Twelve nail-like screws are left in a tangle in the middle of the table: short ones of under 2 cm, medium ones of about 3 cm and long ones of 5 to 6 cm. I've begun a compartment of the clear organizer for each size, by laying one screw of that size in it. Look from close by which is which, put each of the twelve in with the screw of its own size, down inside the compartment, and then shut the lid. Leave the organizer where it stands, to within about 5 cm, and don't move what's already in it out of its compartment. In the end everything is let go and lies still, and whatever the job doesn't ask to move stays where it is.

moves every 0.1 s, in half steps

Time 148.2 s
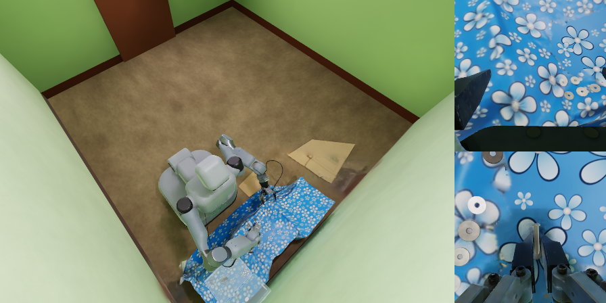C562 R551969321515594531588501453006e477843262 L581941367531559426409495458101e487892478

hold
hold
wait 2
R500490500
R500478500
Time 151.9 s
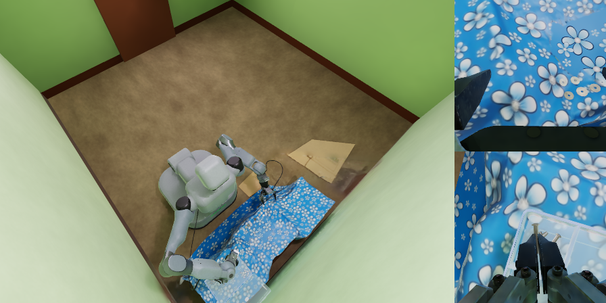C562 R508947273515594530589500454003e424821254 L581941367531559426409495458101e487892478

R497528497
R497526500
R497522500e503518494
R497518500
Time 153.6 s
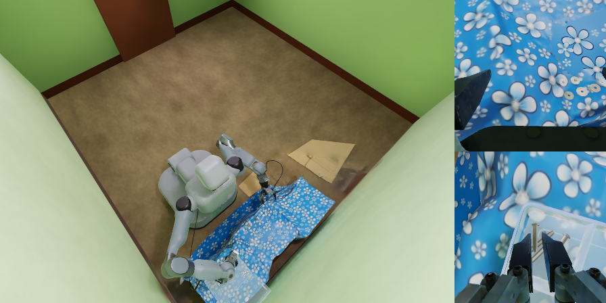C562 R507954273515594530589501453012e425826253 L581941367531559426409495458101e487892478

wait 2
R500472500
R500444500
R518438510
R531448525
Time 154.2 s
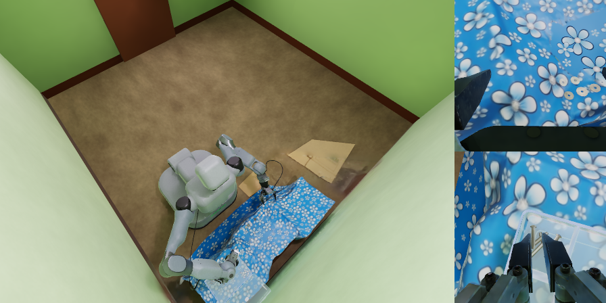C562 R509945274515594530588501453012e424822254 L581941367531559426409495458101e487892478

R541468542501496499500
R548486548
R550502550
R547512550500496500500
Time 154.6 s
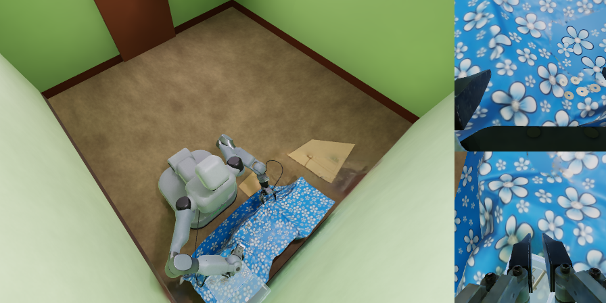C562 R518943282515594530589500454012e431821254 L581941367531559426409495458101e487892478

R547518550
R548520548
R545524546501498501500
R545524546
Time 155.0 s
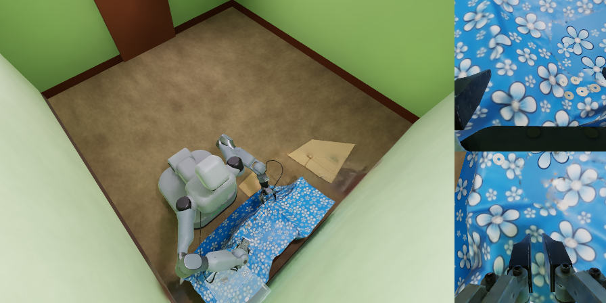C562 R528948293514594531590500457012e445824254 L581941367531559426409495458101e487892478

R546526544500498500500e554532500
R545528546e552536501
R545528546501498499500
R545528546501496501500
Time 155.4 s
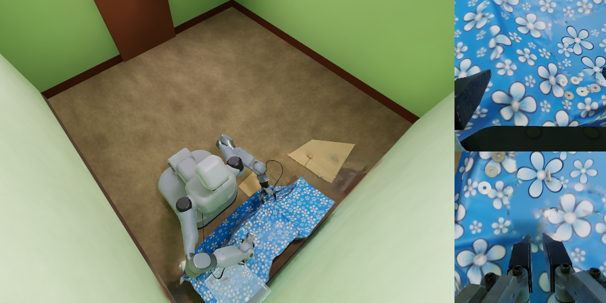C562 R538953302514594531591500459012e456830255 L581941367531559426409495458101e487892478

R542526540
R537522533
R528518525
R516510515
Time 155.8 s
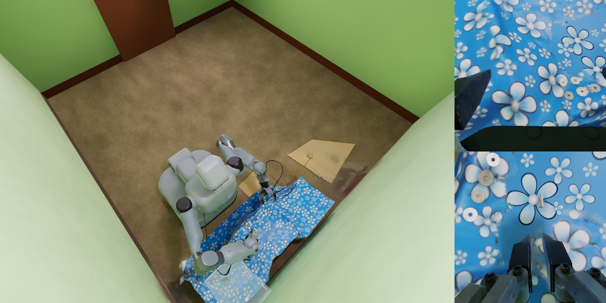C562 R544957308513594531591501460012e465834258 L581941367531559426409495458101e487892478

R513508512
R516508512
R514508515501498499500
R512506511e506518500
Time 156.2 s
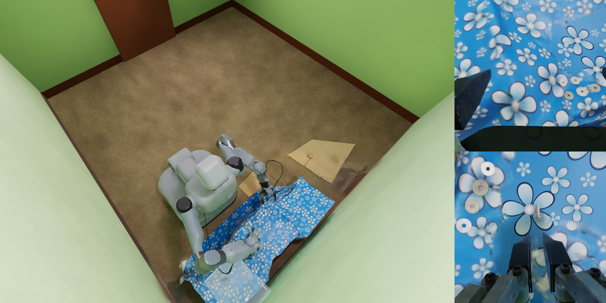C562 R547959311513594531592500460012e468836258 L581941367531559426409495458101e487892478

R510506509
R509504511
R508506509
R509506508
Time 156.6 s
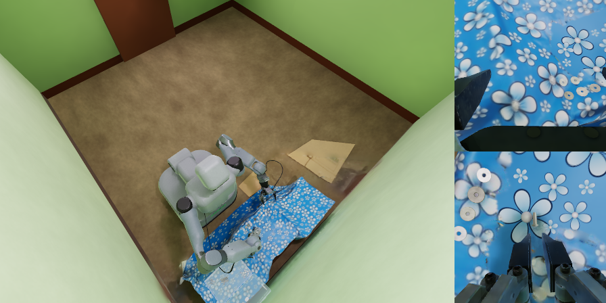C562 R549960312513594532592500460012e470838259 L581941367531559426409495458101e487892478

R507504507
R503500503
hold
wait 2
R504520514500502500500
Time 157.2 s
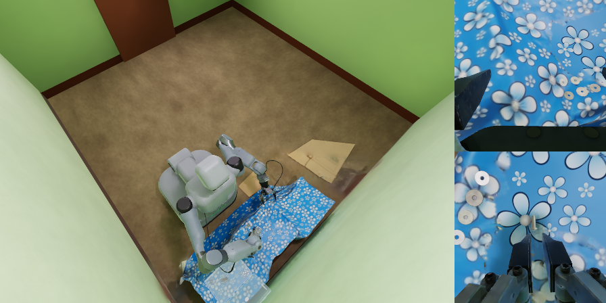C562 R550961313514594531592500460012e471839259 L581941367531559426409495458101e487892478

R509540526500504500500
R503542524
R500534508
R500524497
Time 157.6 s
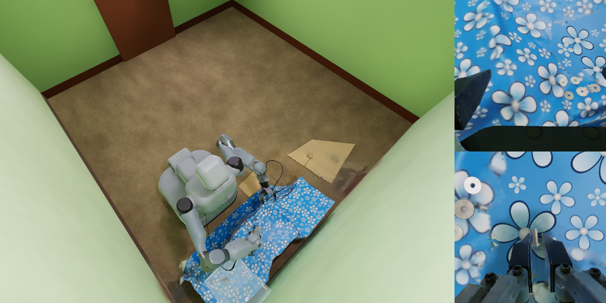C562 R551968316514594531591500459012e474844260 L581941367531559426409495458101e487892478

R497518500
R500510500500500500494e497516497
R500504500500500500494e497512497
R497504500
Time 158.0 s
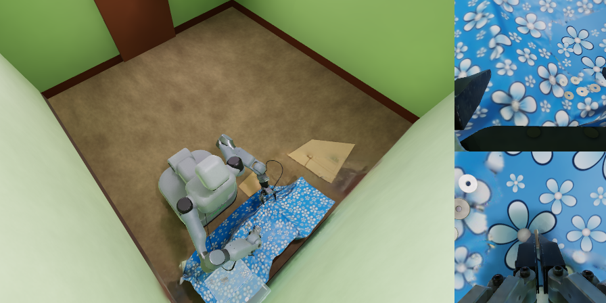C562 R551969316514594531591500459004e473846260 L581941367531559426409495458101e487892478

R496502499
R497502500
hold
R497490500
R497478500
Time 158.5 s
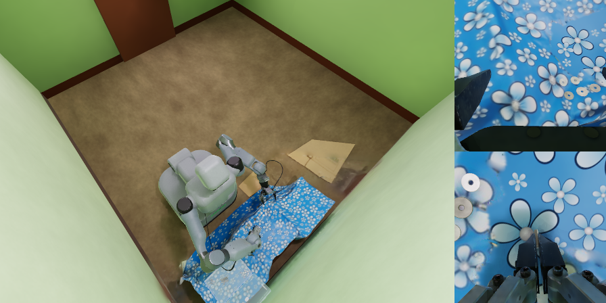C562 R550969316514594531591501458004e473845260 L581941367531559426409495458101e487892478

R498454496
R500438492
R495432485
R490434481
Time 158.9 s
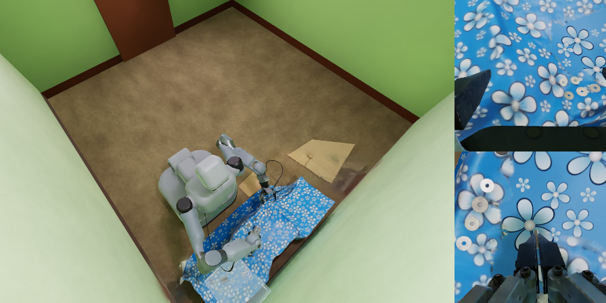C562 R548958314514594532591501458004e469839258 L581941367531559426409495458101e487892478

R494460486
R501484496
hold
hold
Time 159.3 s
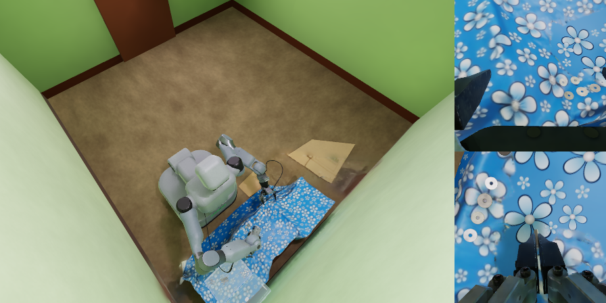C562 R548954313514594531591500458004e466836258 L581941367531559426409495458101e487892478

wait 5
R482490481
R461482463
R452480449
R452480455
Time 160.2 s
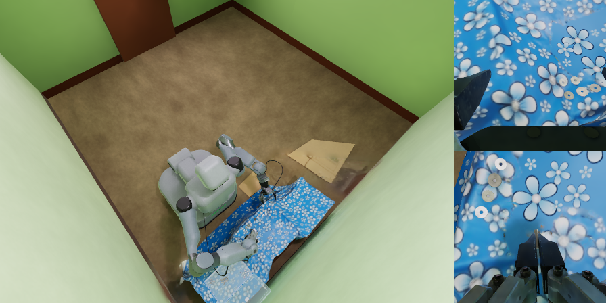C562 R541950306514594532591500458004e458832255 L581941367531559426409495458101e487892478

R452478455
R451478453
R452480452
R452480452
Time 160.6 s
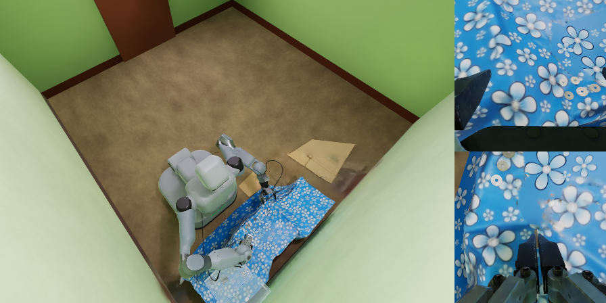C562 R531946297514594532591500459004e446828253 L581941367531559426409495458101e487892478

R452482452
R452484452
R451488453
R452488452
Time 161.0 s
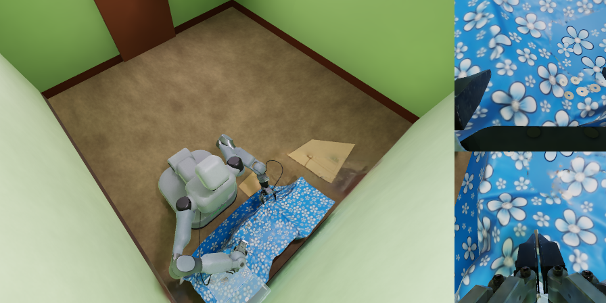C562 R522943288514594532591500459004e435825253 L581941367531559426409495458101e487892478

R450490450
R450492450
R449496452
R449496449
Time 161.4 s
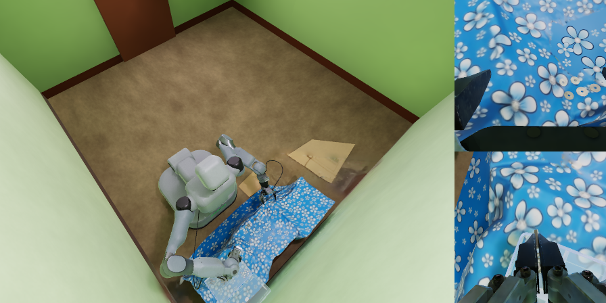C562 R511941278514594532591500459004e423824254 L581941367531559426409495458101e487892478

R449498449
R450500448
R450502448
R450502448
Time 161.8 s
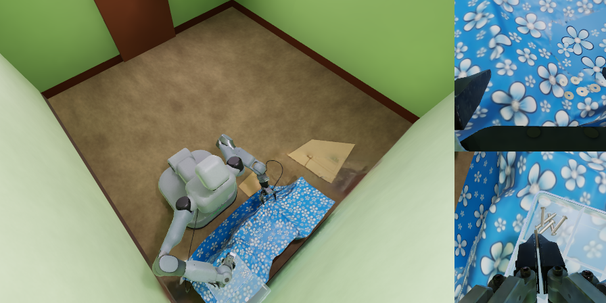C562 R501940268514594532591500459004e413825255 L581941367531559426409495458101e487892478

R450502448
R450500448
R452500446
R450502445
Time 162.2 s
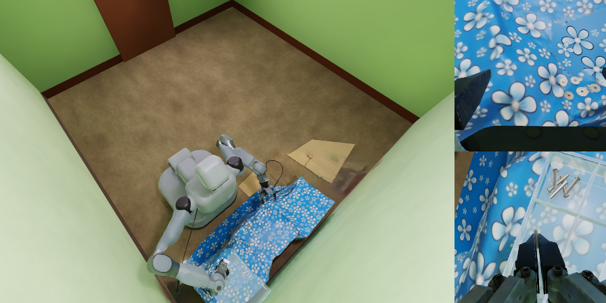C562 R491940258514594532591500459004e404826257 L581941367531559426409495458101e487892478

R449502446
R449502446
R450502448
R449502446
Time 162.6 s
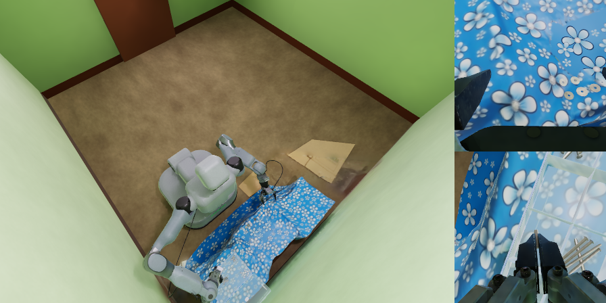C562 R480940248514594532591500459004e398828259 L581941367531559426409495458101e487892478

R449502446
R449502446
R449504446
R449506446
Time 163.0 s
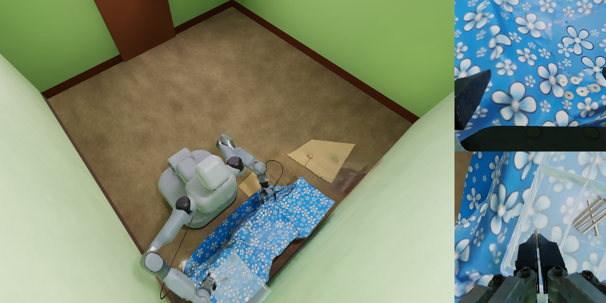C562 R471940238514594532591500459004e394830260 L581941367531559426409495458101e487892478

R468506466
R476524479
R478536483
R476538484
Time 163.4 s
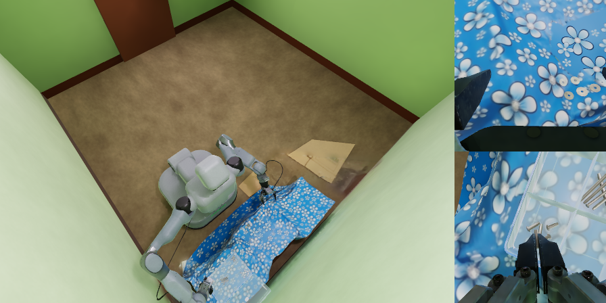C562 R466945234515594531591500459004e394832260 L581941367531559426409495458101e487892478

R487532491
R493528496
R496526499
R496522499
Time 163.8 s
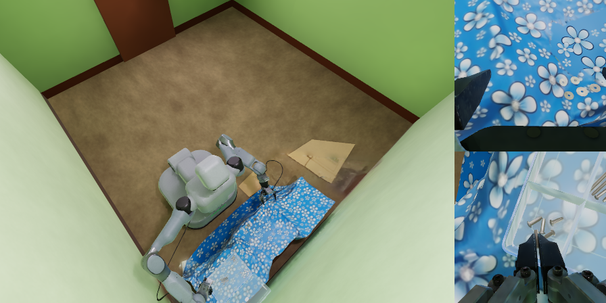C562 R465949233515594531591500458004e395833259 L581941367531559426409495458101e487892478

R494518500
R496518499
R496518499
R496516499
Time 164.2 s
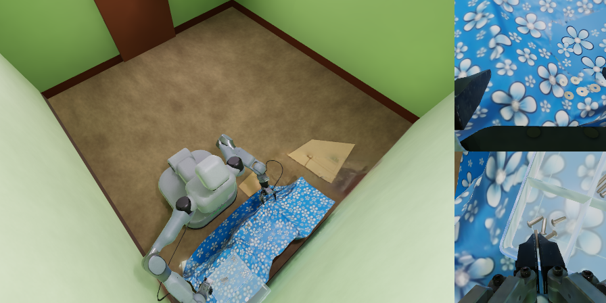C562 R465952233515594531591500458004e396834259 L581941367531559426409495458101e487892478

R496514499
R496508499
R496504499
R497504500
R497504500
R496504499
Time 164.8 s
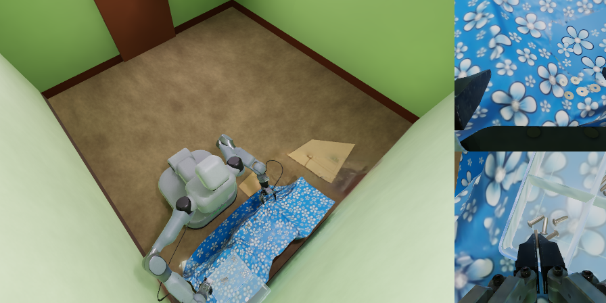C562 R465953233514594531591500458004e397834258 L581941367531559426409495458101e487892478

hold
hold
hold
hold
R500500500500500500509 L496494472496504502500
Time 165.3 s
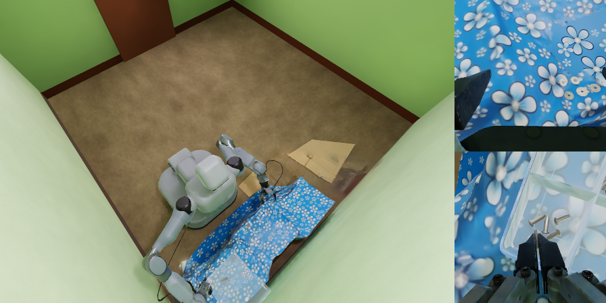C562 R465954233514594531591500458005e396834258 L581941366531559425409495459101e488893478

R500500500500500500509 L492490442490510502500
R500474500500500500506 L490486427487512502500
R500446500 L490488430489512503500e565518505
R506432500 L490488430489512503500e573514506
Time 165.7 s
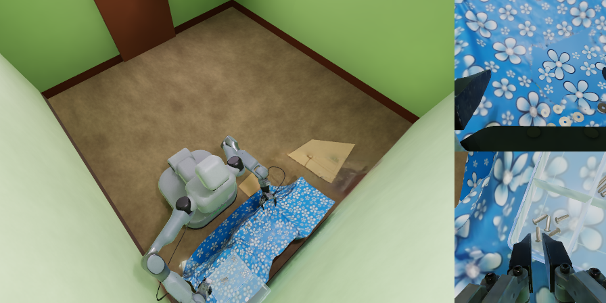C562 R464947233513594532591501459012e394833260 L579938352523553419406490467101e498898477

R506432503 L491490433490514502500
R492438515499500499515 L490490430490512502500
R483444525499500499515 L490488430489512503500
R474456538501500499529 L490488430489512503482e569520486
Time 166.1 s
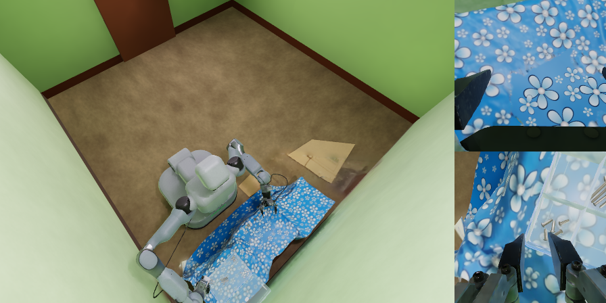C562 R461936236513594531591501458028e385832265 L577936338515547413404486476099e510904474

R470464543500500497521e441506539 L492490431489512503482e576514487
R466474547499500499532e439516542 L489490431490512502460
R463476550500498500522 L492490431490512502462
R465478552501498499532 L492488428487512502474
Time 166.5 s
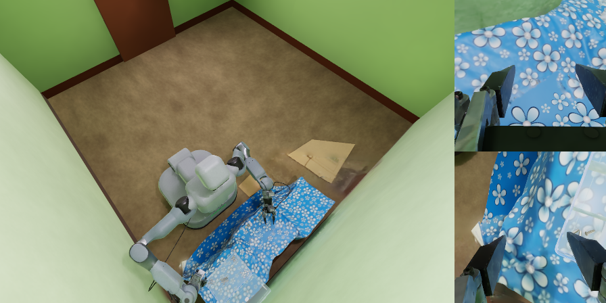C562 R452931246512594531591502459065e374836273 L575933324506541409402483486055e523908470

R467478549500500497522 L492488428487512502491e566518468
R470476548500500497532 L490488430489512503500e569512468
R473476548498498496522 L491492433490512502500
R471480530499500499514e502358534 L492490431490512502500
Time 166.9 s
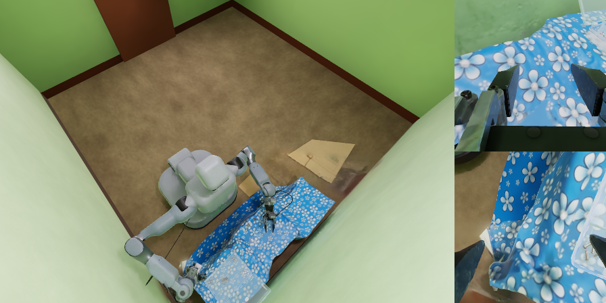C562 R448928253514594531592500460100e367837280 L573931310498533406402480496050e535912462

R469490520e509388526 L492488431490512502500
R479498508 L493488430489512503500
R499500507 L492490428489512503500e548520443
R502500504e517464499 L493490430489512503500e546516442
